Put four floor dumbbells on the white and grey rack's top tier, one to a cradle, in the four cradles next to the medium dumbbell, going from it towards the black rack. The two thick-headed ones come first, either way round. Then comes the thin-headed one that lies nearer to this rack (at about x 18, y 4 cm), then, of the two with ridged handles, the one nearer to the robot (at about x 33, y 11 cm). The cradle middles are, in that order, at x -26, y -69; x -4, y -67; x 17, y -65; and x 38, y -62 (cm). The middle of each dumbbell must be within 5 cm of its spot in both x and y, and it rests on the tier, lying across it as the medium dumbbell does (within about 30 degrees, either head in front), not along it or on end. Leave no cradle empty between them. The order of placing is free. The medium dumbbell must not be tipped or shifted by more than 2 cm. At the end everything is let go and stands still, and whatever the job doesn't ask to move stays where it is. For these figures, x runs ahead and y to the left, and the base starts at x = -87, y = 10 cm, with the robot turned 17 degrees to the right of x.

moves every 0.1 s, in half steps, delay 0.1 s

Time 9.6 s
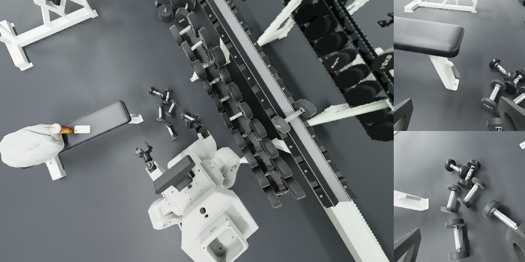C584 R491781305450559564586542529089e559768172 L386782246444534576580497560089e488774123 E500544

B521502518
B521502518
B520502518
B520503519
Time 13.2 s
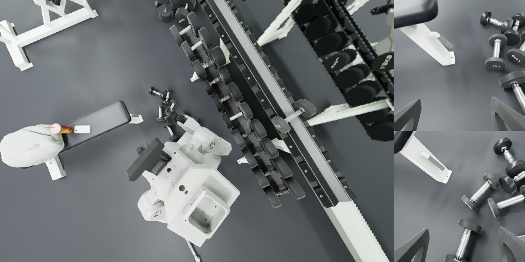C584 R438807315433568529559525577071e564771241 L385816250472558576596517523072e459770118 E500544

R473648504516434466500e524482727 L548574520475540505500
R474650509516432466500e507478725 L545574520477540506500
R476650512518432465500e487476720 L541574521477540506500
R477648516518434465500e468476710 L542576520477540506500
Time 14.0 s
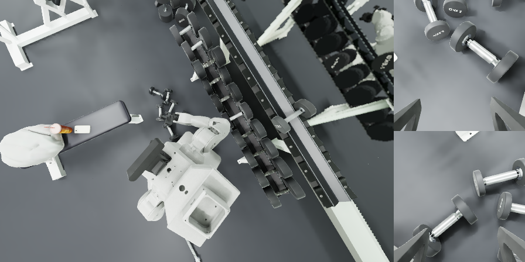C584 R428841310444583501513507599071e560769285 L411848258510581558590518460072e432773126 E500544

R473628524516440469500e397490621 L536572528479538507500
R471626524516440469500e386492607 L538570531478538505500
R468628524516440469500e373496594 L544570534478538505500
R466630525517438470500e361498583 L543568537480538504500
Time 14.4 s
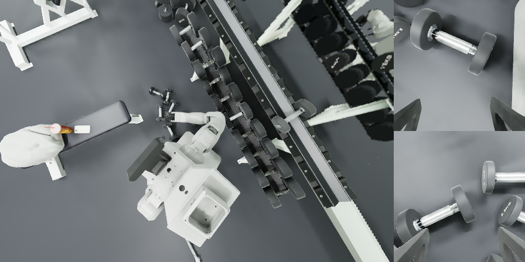C584 R424856309455589492489503599071e549768298 L422865261521590539574511434072e424777139 E500544

R463632525516436469500e351500571 L543568537480538504500
R462624523516440472500e351502555 L535560533481534505500
R458612519514444473500e351504540 L531550534485530504500
R463588518511454478500e372504527 L522534526490520503500
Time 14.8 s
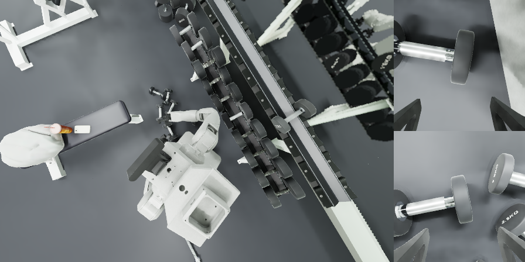C584 R421875310470595487462501592071e531769305 L432879265527595518554501416072e421780156 E500544

R467566517510464484500e397502517 L512524521494514502500
R473532517506480492500e435500509 L503512510497508503500
R479502512 L497506503
R490494503 L494500499
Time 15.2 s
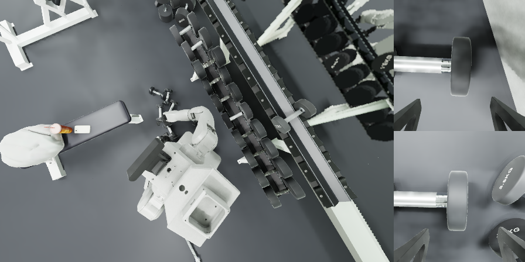C584 R416880312476596487450499587071e520769307 L434881267527595515550500413072e421780162 E500544

R503502500 L496500501
R506504501 L496500501
R504504499 L496500501
R503502500
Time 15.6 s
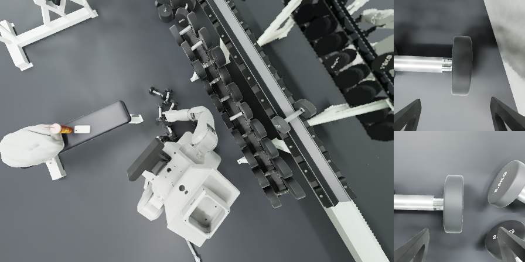C584 R416880312477596487450499587071e520769308 L433881268527595515550500413072e421780162 E500544

hold
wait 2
R502506499 L502506499
R506512498500502500500 L505510496
R511524494 L510522497500502497500
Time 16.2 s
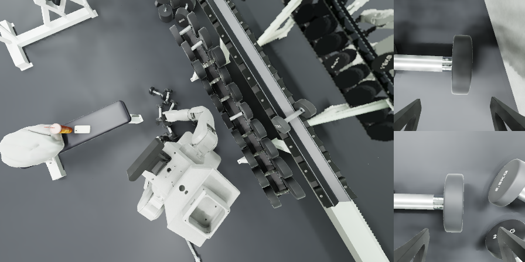C584 R417881313477596488451499587071e520769307 L433882267526595515550499413072e421780163 E500544

R512534490500504500500 L517530499
R510542487500506500500 L523540499502504499500
R506546482 L523542502502504499500
R500548484498504501500 L521546503
